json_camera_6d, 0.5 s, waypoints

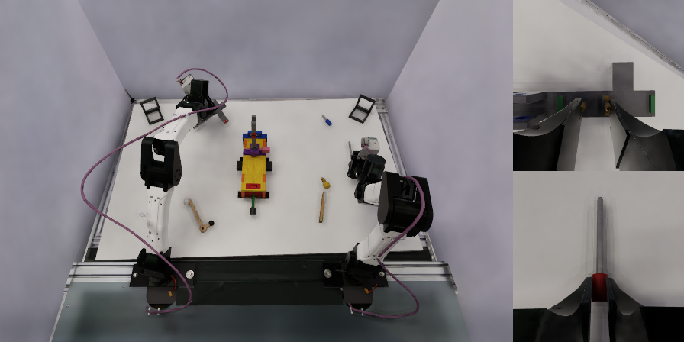R 372 -29 1095, 5 -56 82, 100 4 -3, 15. L -200 -254 1171, -11 -36 93, 83 -54 -11, 32. Camera 961, -1 -51 -86
{"right": {"position": [0.372, -0.029, 1.095], "rotation": [0.020, -0.825, -0.565, 0.999, 0.044, -0.029], "gripper": 0.015}, "left": {"position": [-0.200, -0.254, 1.171], "rotation": [-0.545, -0.759, -0.356, 0.832, -0.543, -0.115], "gripper": 0.032}}

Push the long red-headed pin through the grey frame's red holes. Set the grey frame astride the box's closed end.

{"right": {"position": [0.373, -0.044, 1.078], "rotation": [0.021, -0.820, -0.572, 0.998, 0.051, -0.037], "gripper": 0.000}, "left": {"position": [-0.201, -0.264, 1.153], "rotation": [-0.539, -0.762, -0.358, 0.837, -0.533, -0.125], "gripper": 0.000}}
